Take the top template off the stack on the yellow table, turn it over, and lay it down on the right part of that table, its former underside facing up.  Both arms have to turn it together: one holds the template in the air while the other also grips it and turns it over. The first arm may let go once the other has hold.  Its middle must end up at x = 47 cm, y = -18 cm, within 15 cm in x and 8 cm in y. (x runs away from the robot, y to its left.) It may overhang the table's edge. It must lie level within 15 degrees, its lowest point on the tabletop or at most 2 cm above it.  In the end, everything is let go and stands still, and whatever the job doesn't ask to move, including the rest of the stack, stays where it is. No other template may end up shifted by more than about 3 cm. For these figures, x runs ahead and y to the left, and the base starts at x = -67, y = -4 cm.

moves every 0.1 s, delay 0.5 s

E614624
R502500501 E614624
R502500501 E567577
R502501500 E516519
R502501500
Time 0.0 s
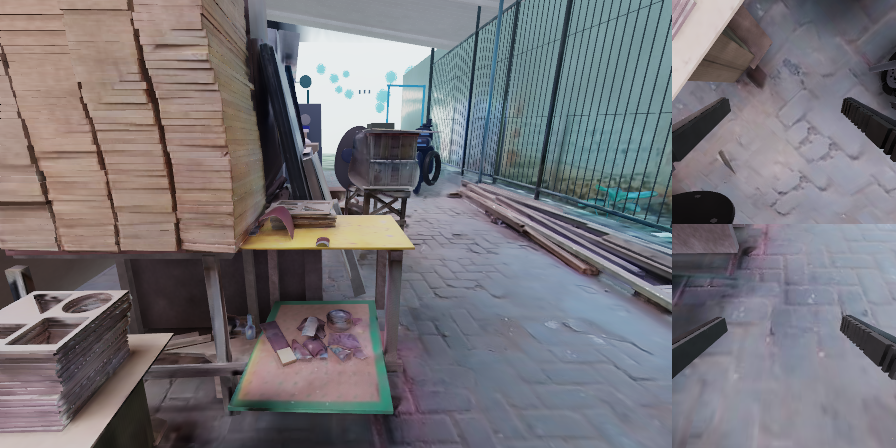C515 R598646320497563577600499505092e617624197 L384592305505597522575511434092e346574288 E506521

R502494500e500493500 L500493500e500493500
R501486500e500486500 L500486500e500486500
R501484500e497477497 L500484501e500484499
R501482500e497475497 L500482500e500483499
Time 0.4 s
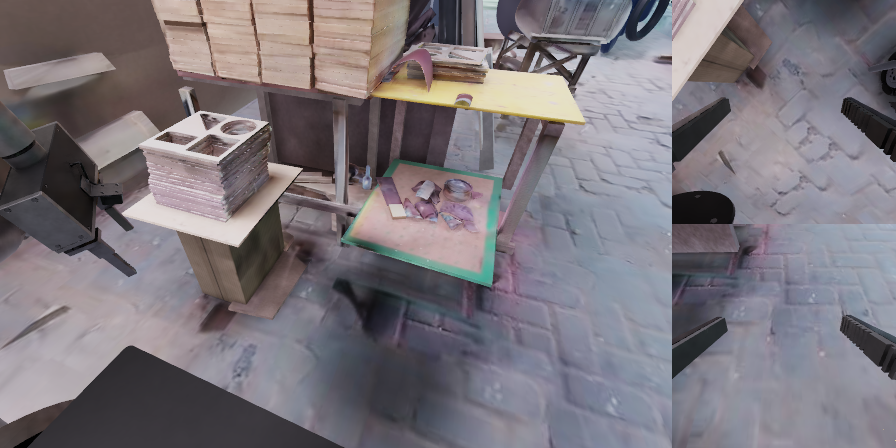C540 R621641274526564573594499466092e592619153 L418587341513597519544511411092e376569341 E523540

R500482500e499480499 L500482500e500482500
R501483500e500482500 L500482500e500483500
R501483500e500483500 L500483500e500483500
R501483500e500483500 L500483500e500483500
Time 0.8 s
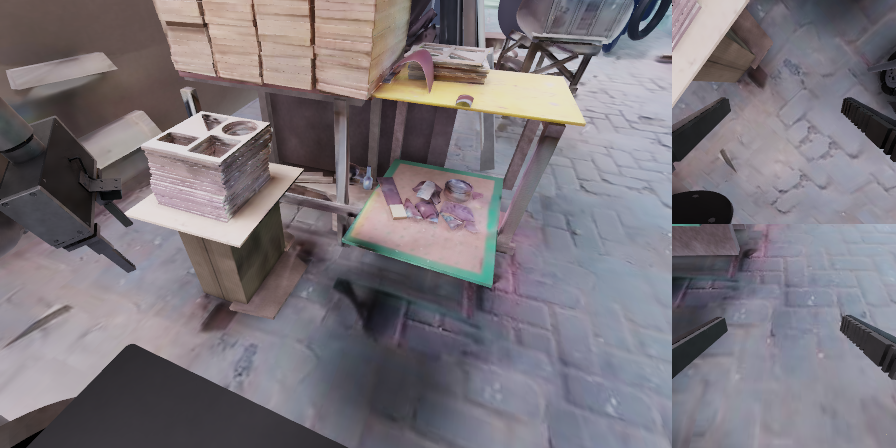C540 R622640274527563573594500466092e592620153 L418587341513597519544512411092e376569342 E523540

R501483500e500483500 L499482500e500483500
R500483500e500482500 L500482500e500482500
R500483500e500482500 L500483500e500482500
R501483500e500483500 L500483500e500483500
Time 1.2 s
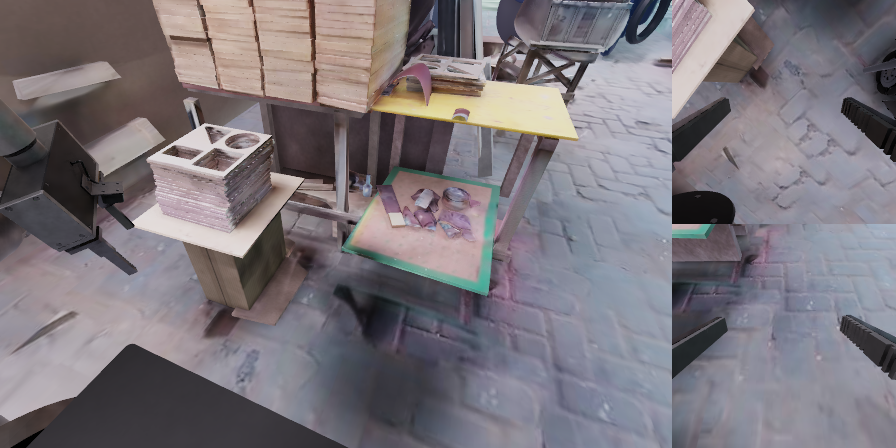C540 R622641274527563573594500466092e592619153 L418587341513597519544512411092e376569341 E523540

R501483500e500483500 L500482500e500482500
R501483500e500482500 L500482500e500482500
R501482500e500482500 L500482500e500482500
R500482500e500483500 L500482500e500483500
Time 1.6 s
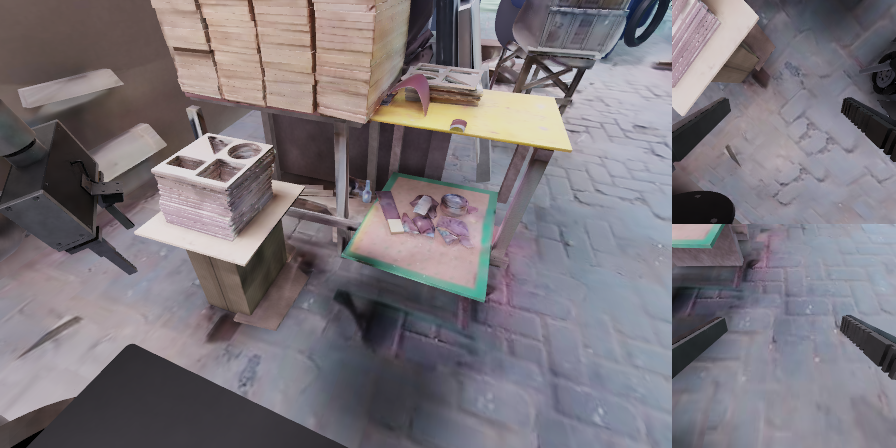C540 R621641274527563573594500466092e592619153 L418587341513597519544512411092e376569341 E523540

R500483500e500483500 L500483500e500483500
R501483500e500482500 L500483500e500483500
R501482500e500482500 L500482500e500482500
R500483500e500483500 L500482500e500482500
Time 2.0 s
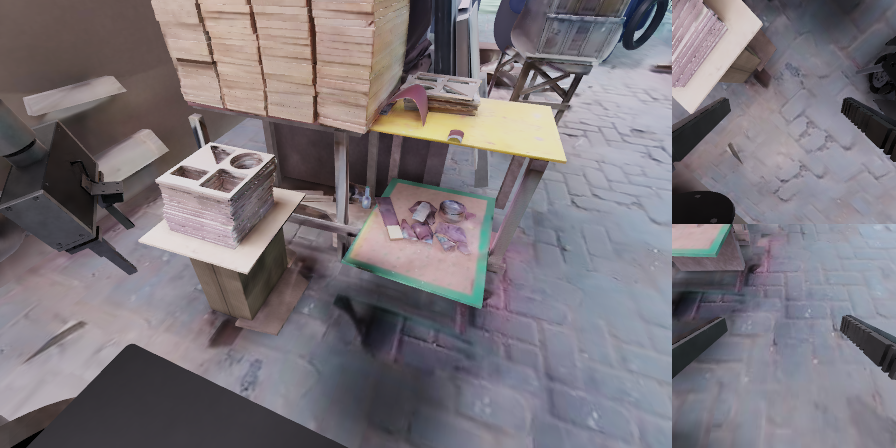C540 R622641274527563573594500466092e592619153 L418587341513597519544512411092e376569341 E523540

R500483500e500483500 L500483500e500483500
R500483500e500482500 L500483500e500483500
R501483500e500482500 L500482500e500482500
R501482500e500483500 L500482500e500482500
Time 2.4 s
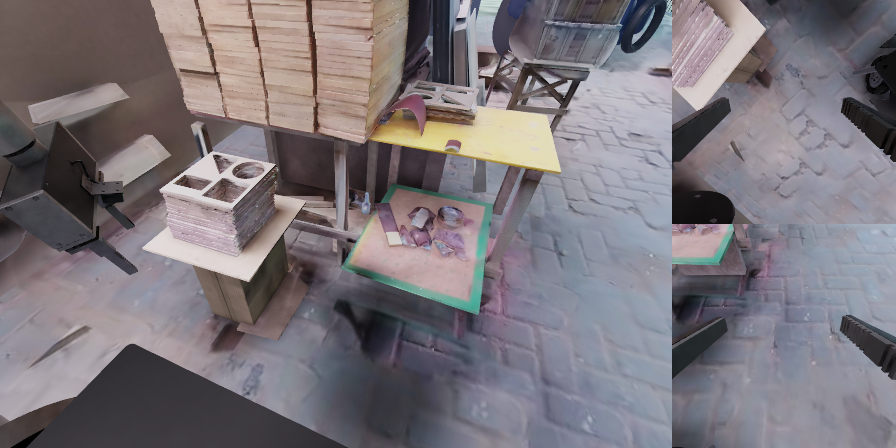C540 R622641274527563573594500466092e592619153 L418587341513597519544512411092e376569341 E523540

R500482500e500483500 L499482501e500483500
R500483500e500482500 L500482501e500483500
R501483500e500482500 L500483500e499482500
R501483500e500483500 L500483500e499483500
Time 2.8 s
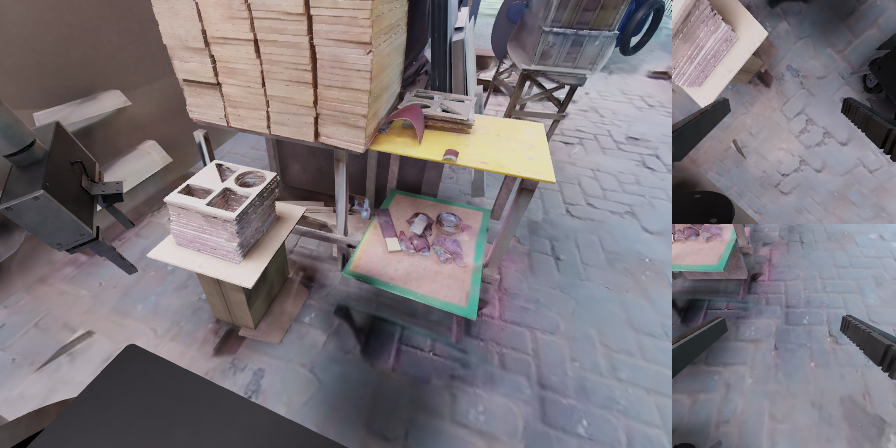C540 R621641274527563573594500466092e592619153 L418587341513597519544512411092e376569341 E523540

R500483500e500483500 L500482500e500482500
R500482500e500482500 L500482500e500482500
R500483500e500482500 L500483500e500483500
R500483500e500483500 L500483500e500483500
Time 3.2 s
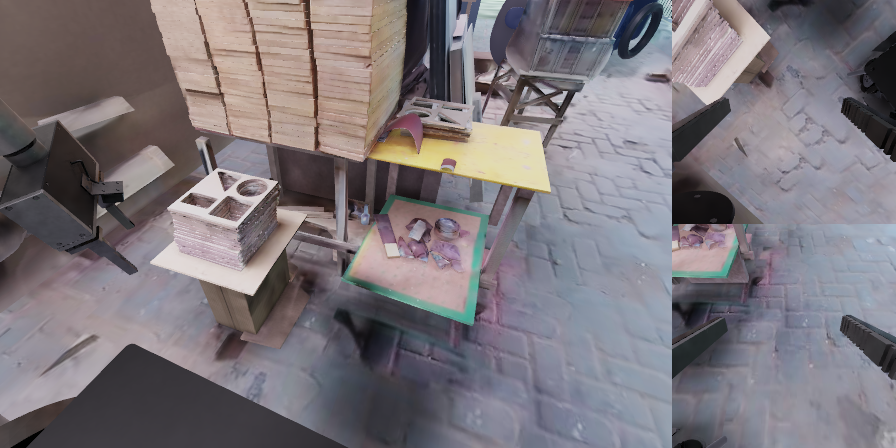C540 R622641274527563573594500466092e592619153 L418587341513597519544512411092e376569341 E523540

R501483500e500483501 L500483500e500483500
R501482500e500482500 L500482500e500482500
R500482500e500482500 L500482500e500482500
R500483500e500482500 L500482500e500483500
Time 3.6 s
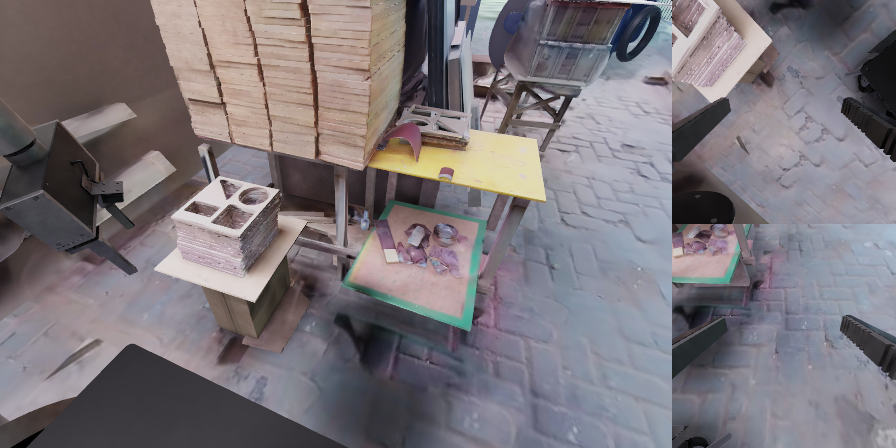C540 R622641274527563573594500466092e592619153 L418587341513597519544512411092e376569341 E523540

R501483500e500483500 L499483500e500483500
R501483500e500483501 L500483500e500483500
R500483500e500482500 L500482500e500482500
R500482500e500482500 L500482500e500482500
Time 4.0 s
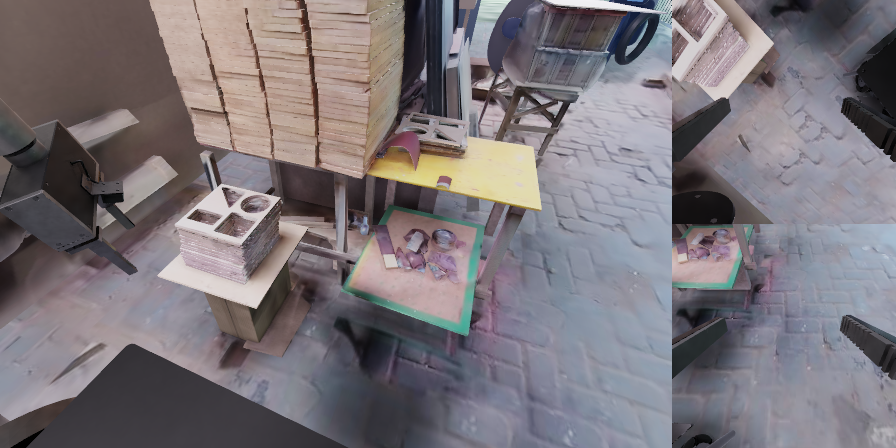C540 R622641274527563573594500466092e592619153 L418587341513597519544512411092e376569341 E523540

R500482500e500482501 L500483500e500483500
R501483500e500483501 L500483500e500483500
R501483500e500483500 L500482500e500482500
R500483500e500482500 L500482500e500482500
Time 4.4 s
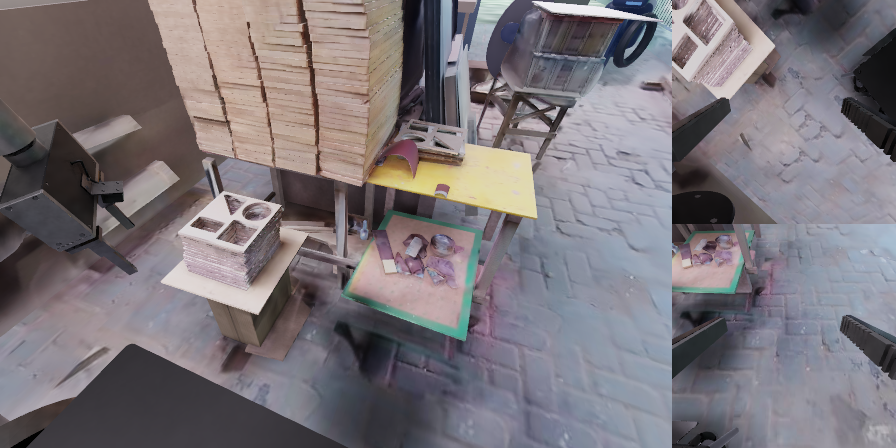C540 R622641274527563573594500466092e592619152 L418587341513597519544512411092e376569341 E523540

R500482501e500482500 L500482500e500482500
R501482500e500482501 L500483500e500483500
R501487500e500487500 L500487500e500487500
R500495500e500495500 L500494500e500494500
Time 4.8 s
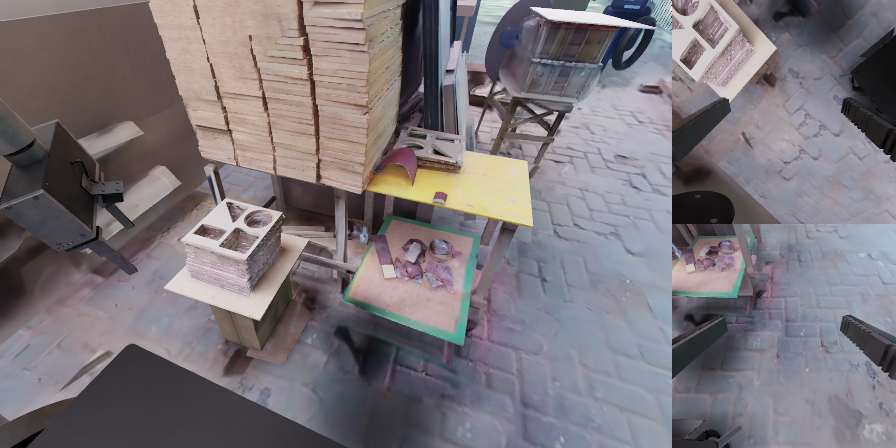C540 R622641274527563573594500466092e592619152 L418587341513597519544512411092e376569341 E523540

Re499497499 Le500499499
Re499497499 Le500500499
Re499497499 Le500500499
Re499497499 Le500500499
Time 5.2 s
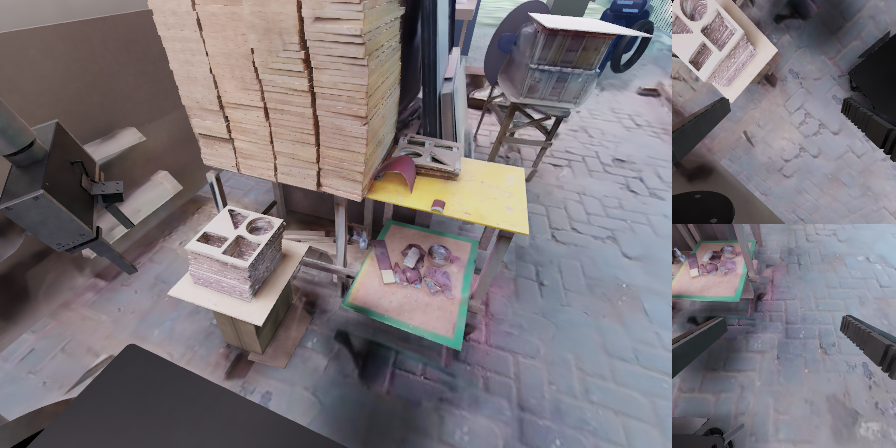C540 R622641273527564572594500466092e592619153 L418587341513597519544512411092e376569341 E523540

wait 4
L501500501e500500500
L503500503500499499500e503502501
L507500506500499498500e506504502
L512501508501499497500e508505503
L515501511501498496500e510507504
L518501514501497495500e513509504
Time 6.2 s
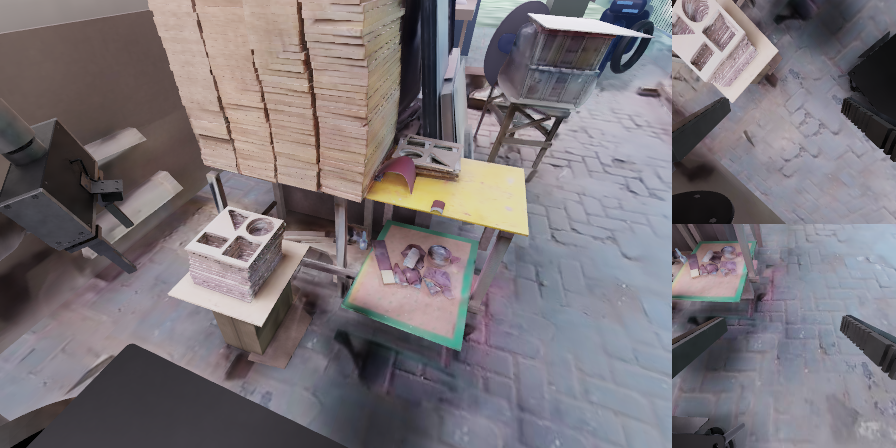C540 R622641274527564572594500466092e592619153 L418587341513597519544512411092e377569342 E523540

L520502515501496495500e516510505
L522502517501496494500e518512505
L525502519501496494500e519513504
L526503520501495494500e521514504
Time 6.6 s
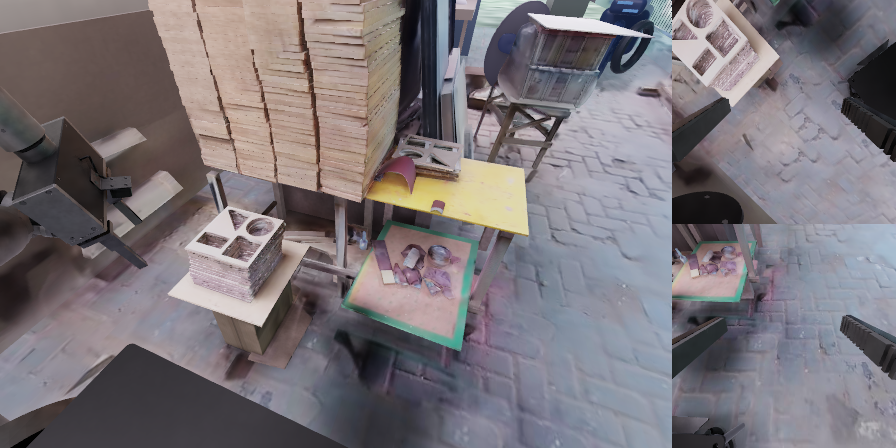C540 R622641274527564572594500466092e592619153 L423587345516596521547511412092e380571343 E523540

L527504520501495493500e523515503
L528504521501494493500e525516502
L528504521501493494500e527516501
L528505521502493494500e528516500
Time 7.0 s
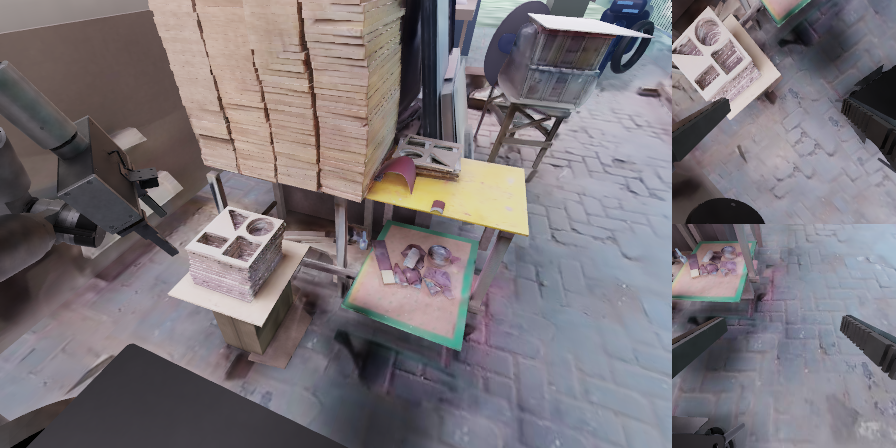C540 R622641274527564572594500466092e592619153 L432588353523594524553508416092e388576345 E523540

L528506521502493494500e528517498
L527506520502493494500e529516497
L526505519502492495500e530516496
L525506518502492495500e530515494
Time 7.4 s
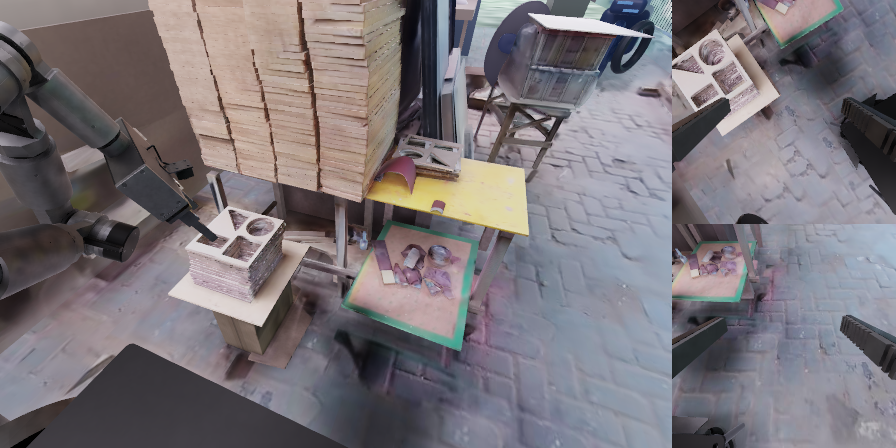C540 R622641274527564572594500466092e592619153 L444589362530591528561504421092e398583346 E523540

L524506517502492495500e529515492
L522506515502492496500e529514492
L520505513503492497500e529513490
L518505512503491498500e528512489
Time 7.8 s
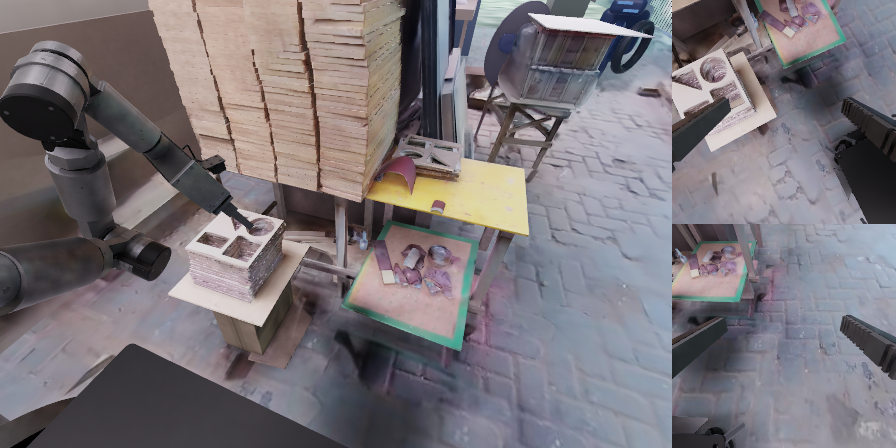C540 R622641274527564572594500466092e592619153 L455592371534587535570501429092e411590345 E523540

L516505510502492498500e527511489
L514504508502493498500e526510488
L513503507502492498500e524509487
L511503505502492498500e522508488
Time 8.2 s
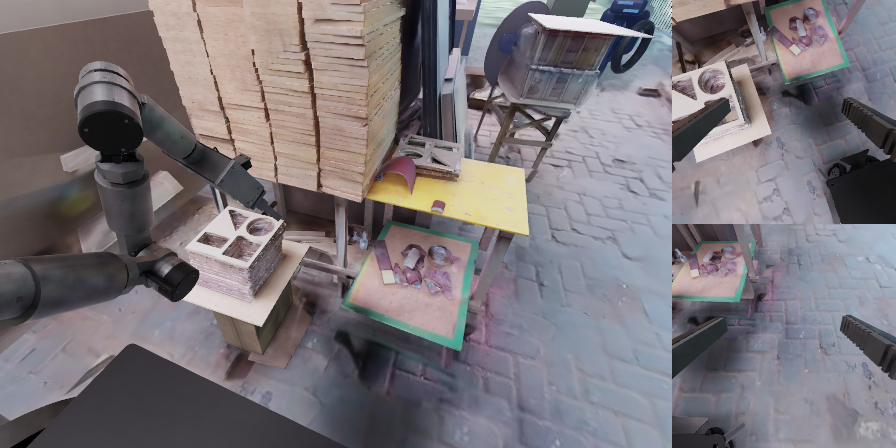C540 R622641273527564572594500466092e592619153 L465594378534584543579499438092e423596342 E523540

L509502504503494499500e521507488
L508502503502494500500e519505488
L506501501502494500500e517504490
L505500501502495500500e514503490
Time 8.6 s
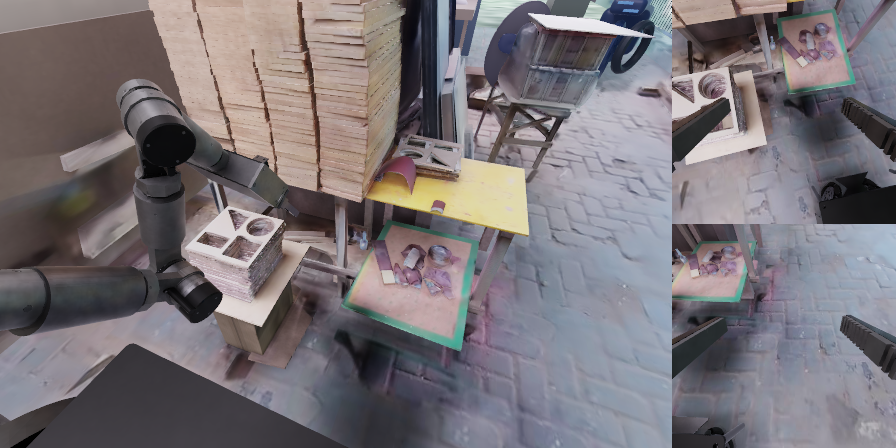C540 R622641273527564572594500466092e592619153 L471596382531581549586499449092e434600337 E523540

L504500501501496500500e512502492
L502500500501497500500e509502493
L502500500e506502495
Le504501497
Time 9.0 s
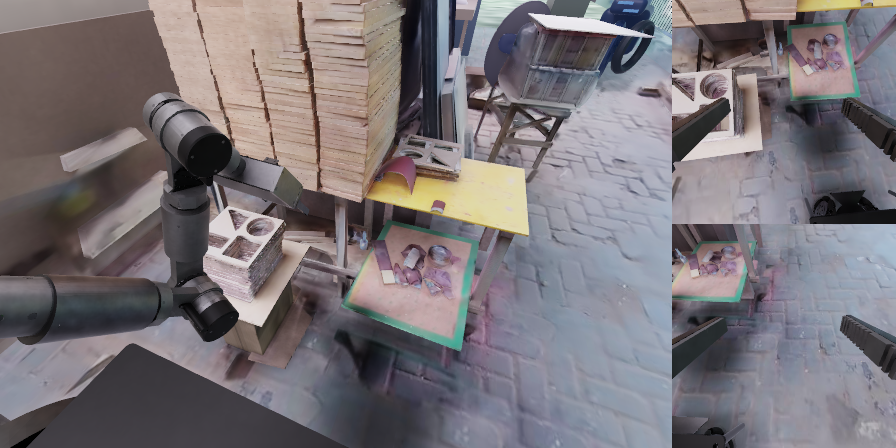C540 R622641273527564572594500466092e592619153 L474597384526579555590500457092e443602332 E523540

Le501501498
hold
hold
hold
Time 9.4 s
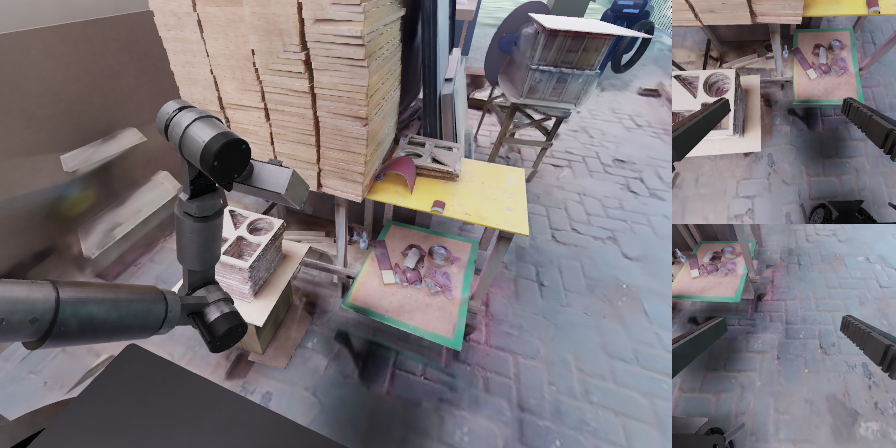C540 R622641273527564572594500466092e592619153 L475597384524579557592500461092e447603329 E523540

hold
R497501504501500502500e500502503
R490506513503499507500e499507509
R479510526505498514500e498513518
R467511540508498520500e497519528
R457509551510497526500e496521536
R447503560511495530500e497522544
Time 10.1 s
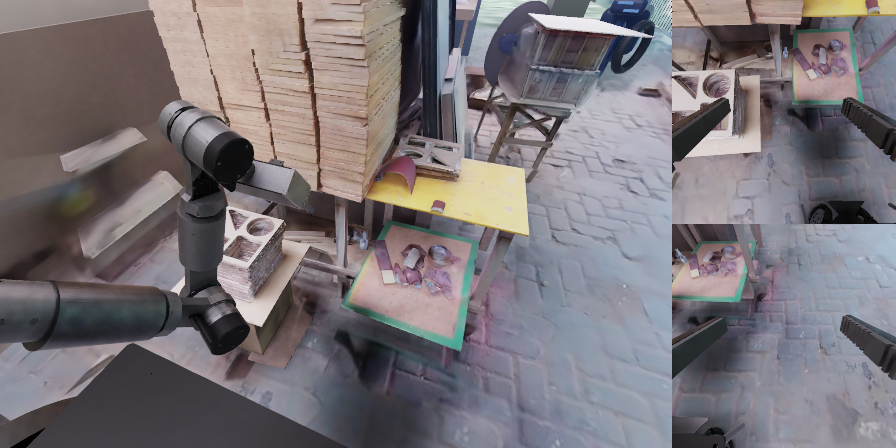C540 R621641274526564573594501466092e592620154 L476597384524579557592500461092e447603329 E523540

R439493567512493532500e497522551
R433482570511492534500e497519557
R429472569510491535500e498515561
R428464566509489534500e498510562
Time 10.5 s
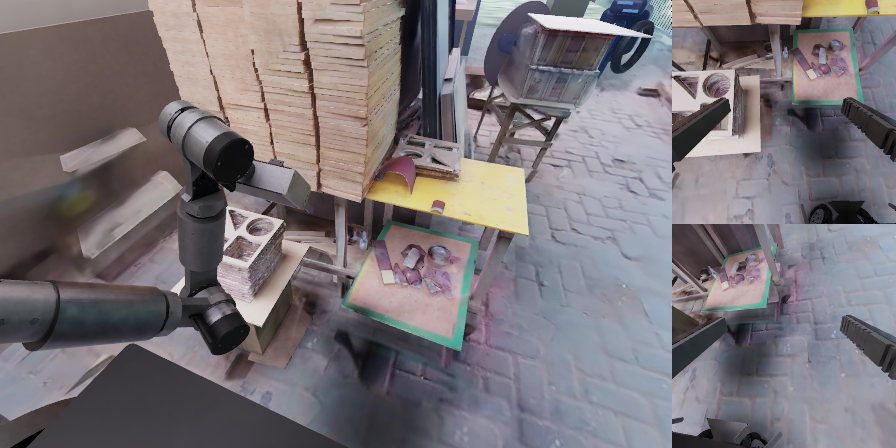C540 R607646290505560580590532471092e590626165 L476597384524579557592500461092e447603329 E523540

R430459561507488532500e499505562
R434456554505489529500e499500560
R440457545502489526500e499495555
R447461538501489522500e499492551
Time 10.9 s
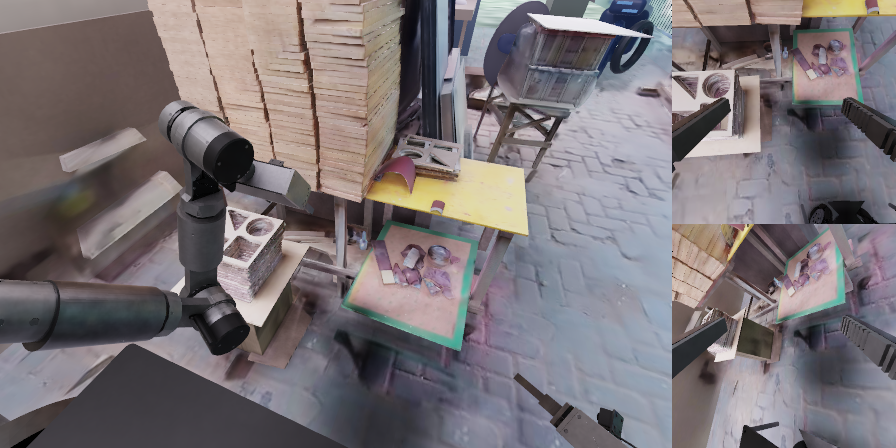C540 R578640319468540586563577488092e589634188 L476597384524579557592500461092e447603329 E523540

R456467531500491518500e499490544
R465473524499493513500e499490535
R476481517498495509500e499492526
R486489509499497505500e499495515
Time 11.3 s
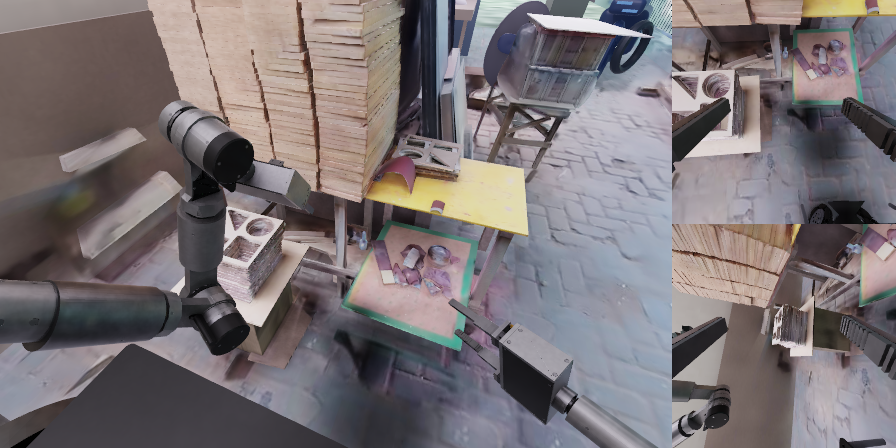C540 R548623342441514580523597501092e588635212 L476597384524579557592500461092e447603329 E523540

R495495503e500498506
hold
hold
hold
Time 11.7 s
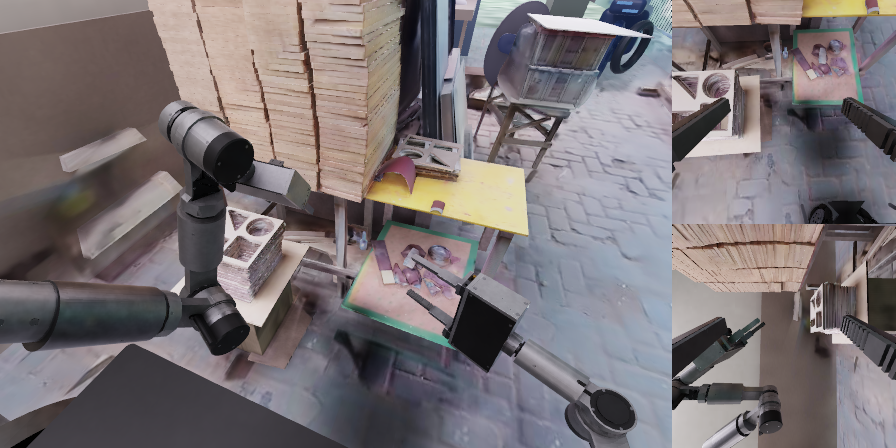C540 R533611352431501572502600500092e588632227 L476597384524579557592500461092e448603329 E523540

hold
B504497499
B508495499
B512492500
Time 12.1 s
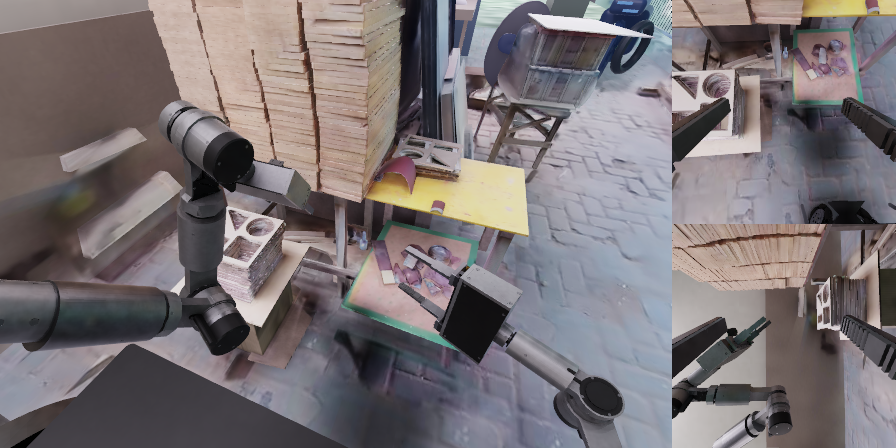C540 R532610353430500572500600500092e588631230 L476597384524579557592500461092e448603329 E523540

B515490500
B516490500
B516490500
B516490500
B516490500
B516489500
B516489500
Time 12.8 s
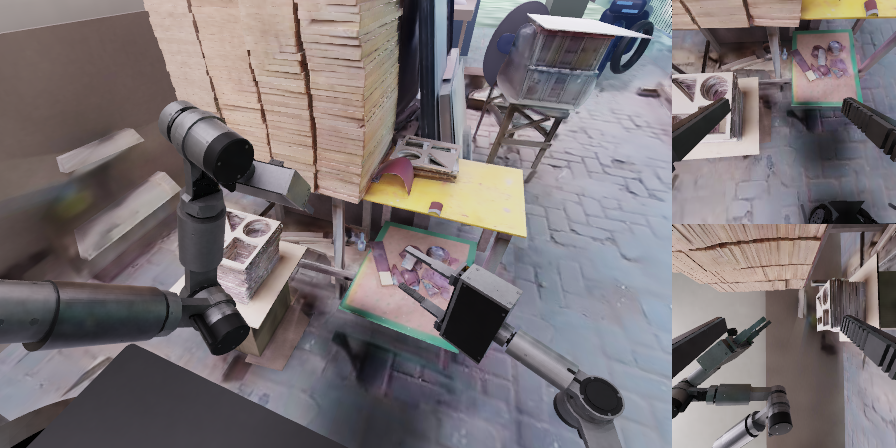C540 R532610353430500572500600500092e587631230 L476597384524579557592500461092e447603329 E523540

B515489500
B515490500
B515490500
B516490500
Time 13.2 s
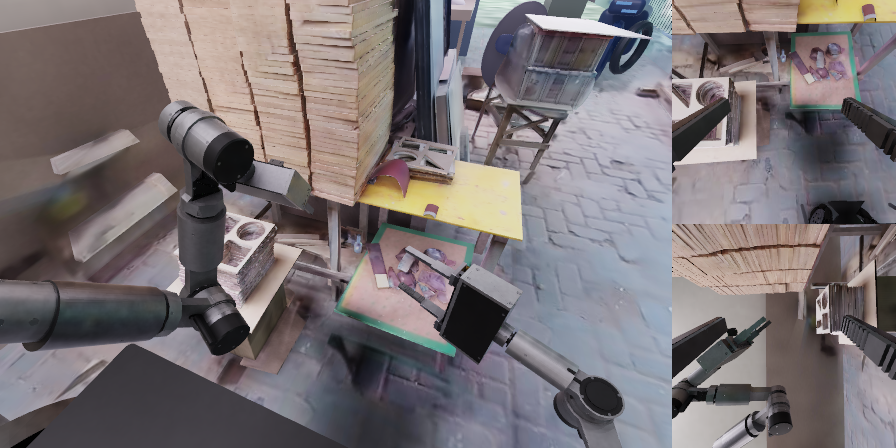C540 R532610353430500572500600500092e587631230 L476597384524579557592500461092e448603329 E523540

B516490500
B516490500
B516490500
B515490500
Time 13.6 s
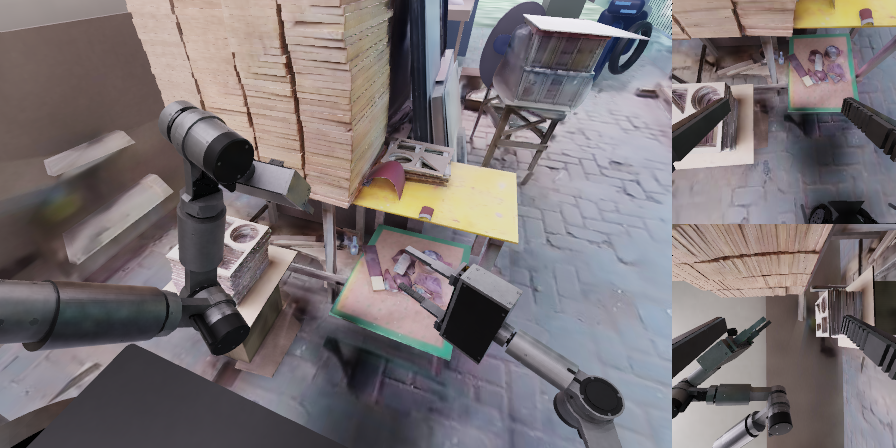C540 R532610353430500572500600500092e587631230 L476597384524579557592500461092e448603329 E523540

B515490500
B515490500
B516490500
B516490500
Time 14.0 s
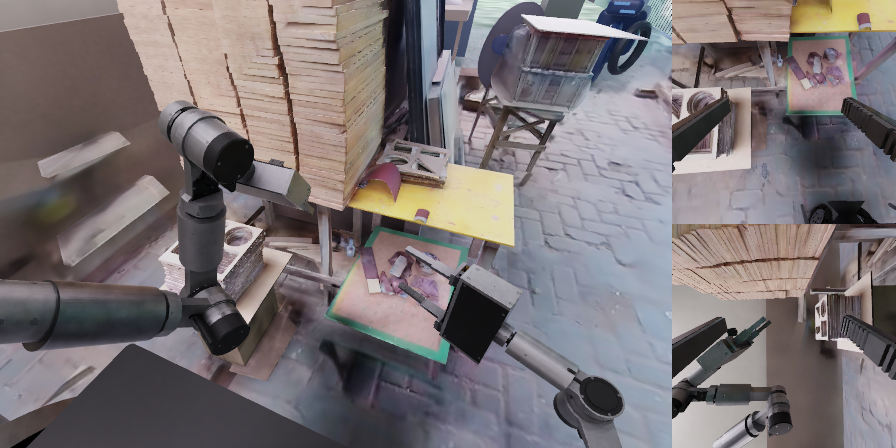C540 R532610353430500572500600500092e587631230 L476597384524579557592500461092e447603329 E523540

B516490500
B516489500
B515489500
B515489500
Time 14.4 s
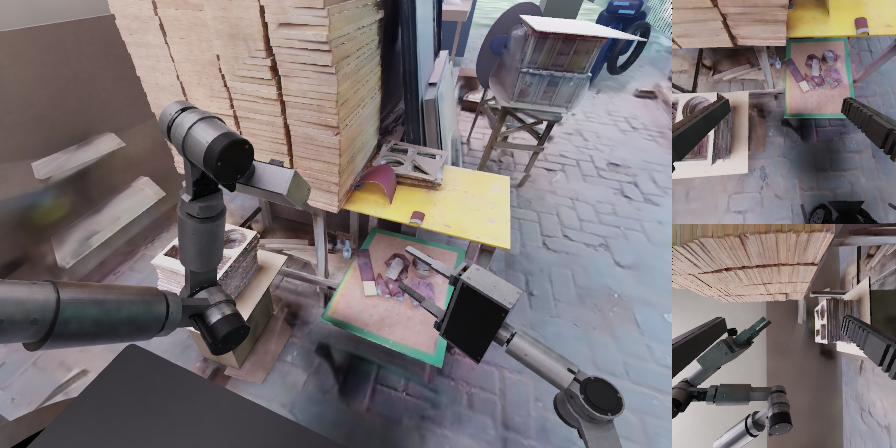C540 R532610353430500572500600500092e587631230 L476597384524579557592500461092e448603329 E523540

B515490500
B516490500
B516490500
B516490500
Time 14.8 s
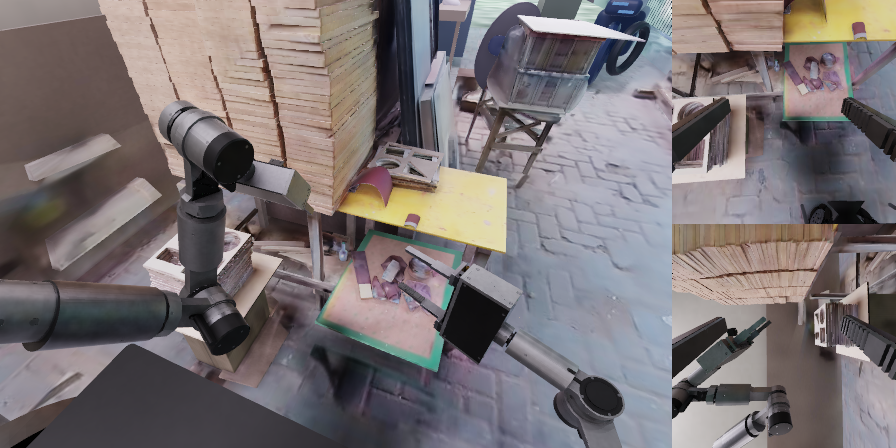C540 R532610353430500572500600500092e587631230 L476597384524579557592500461092e447603329 E523540

B516490500
B515490500
B515490501
B515490500
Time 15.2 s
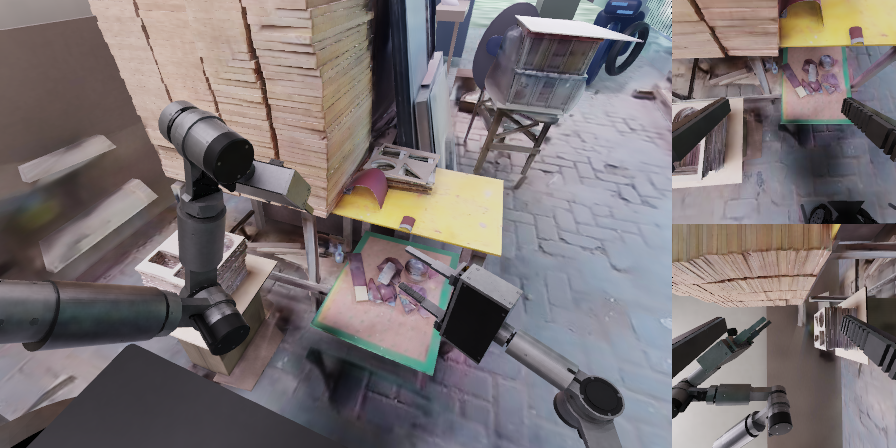C540 R532610353430500572500600500092e587631230 L476597384524579557592500461092e447603329 E523540

B516490500
B516490500
B516490500
B516490500
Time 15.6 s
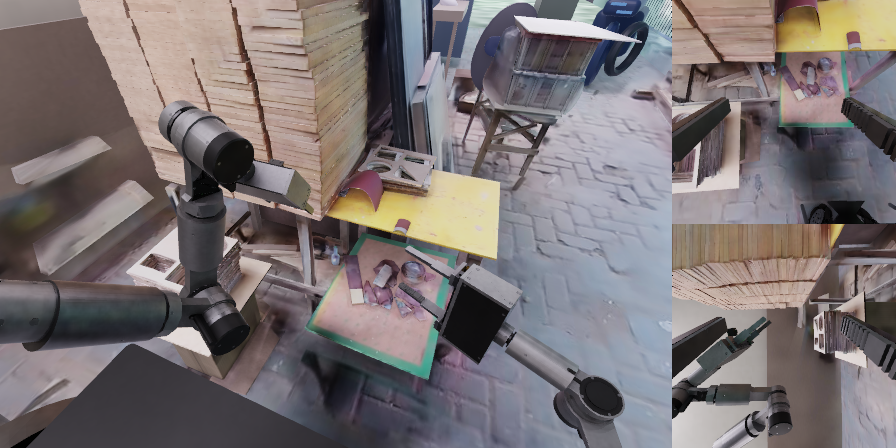C540 R532610353430500572500600500092e587631230 L476597384524579557592500461092e448603329 E523540

B515489500
B515489500
B515489500
B516490500
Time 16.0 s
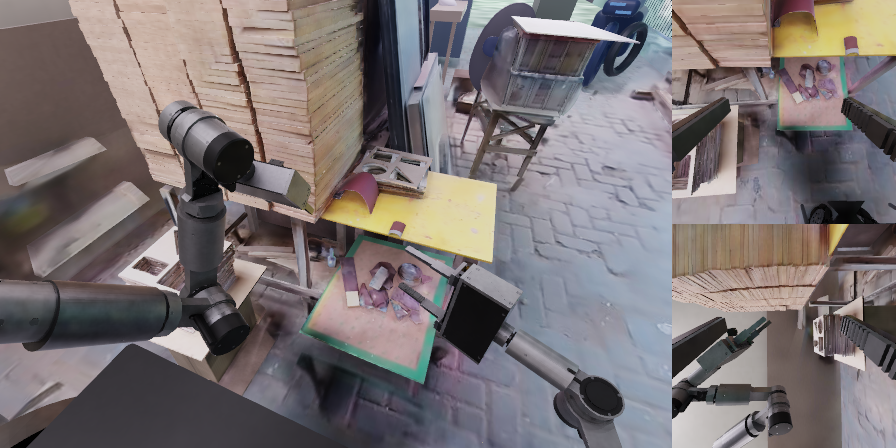C540 R532610353430500572500600500092e587631230 L476597384524579557592500461092e447603329 E523540

B516490500
B516490500
B516490500
B515490500
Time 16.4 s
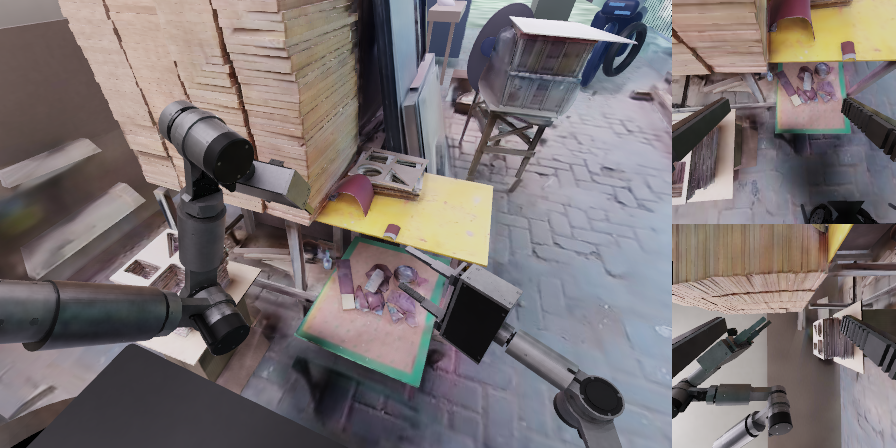C540 R532610353430500572500600500092e587631230 L476597384524579557592500461092e447603329 E523540

B515490500
B515490500
B516490501
B516490500
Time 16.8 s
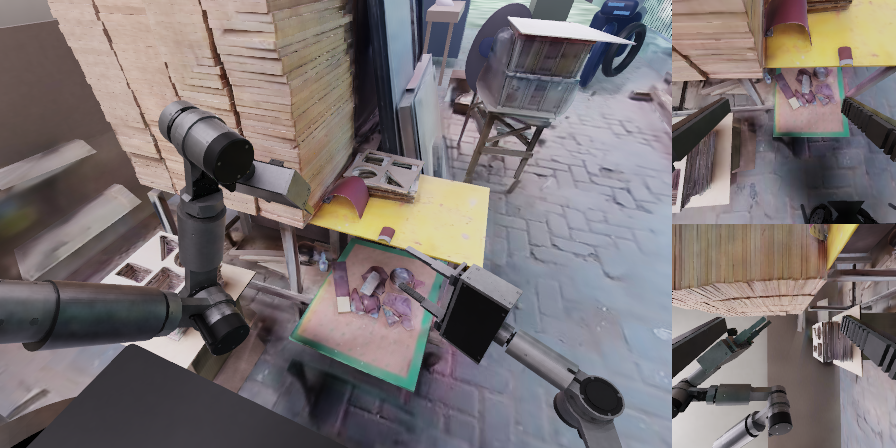C540 R532610353430500572500600500092e587631230 L476597384524579557592500461092e447603329 E523540

B516490500
B516490500
B516490500
B515489500
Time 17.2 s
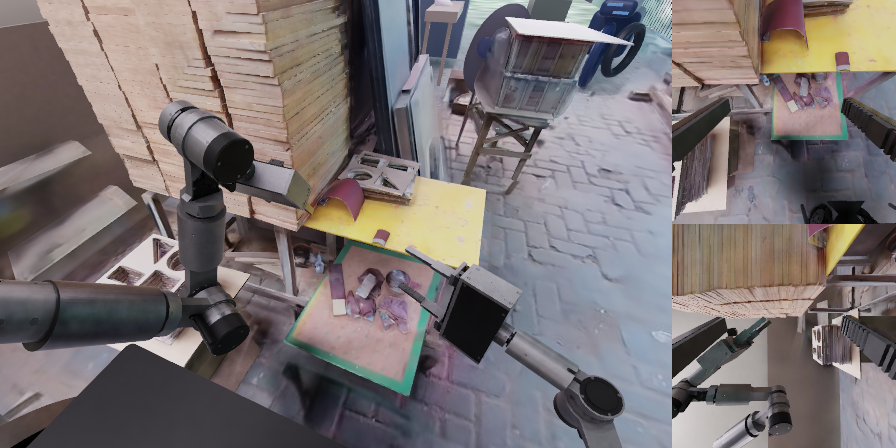C540 R532610353430500572500600500092e587631230 L476597384524579557592500461092e448603329 E523540

B515489500
B515489500
B516490500
B516490500
